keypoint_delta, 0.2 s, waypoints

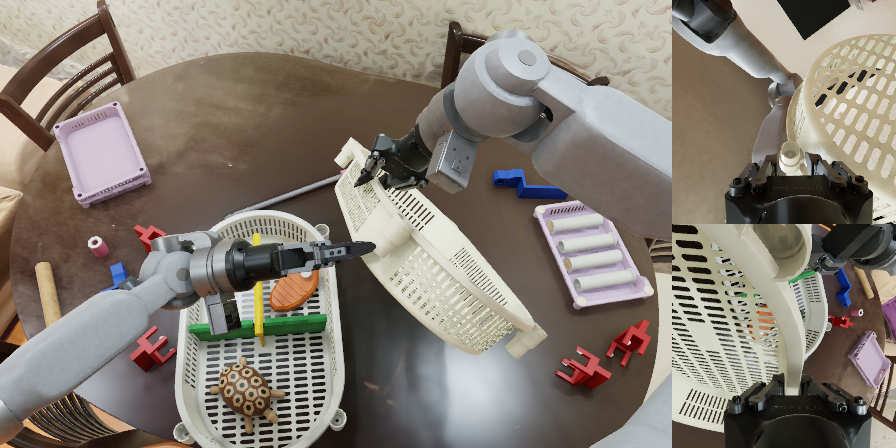R 41 643 466, -47 86 20, -83 -51 23, 16. L 43 573 321, 93 -36 -5, 34 80 50, 33. Camera 1026, 0 85 53, 100 0 0

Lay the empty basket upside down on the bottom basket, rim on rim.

R500498499485492504512508496 L511494499501500499500500498
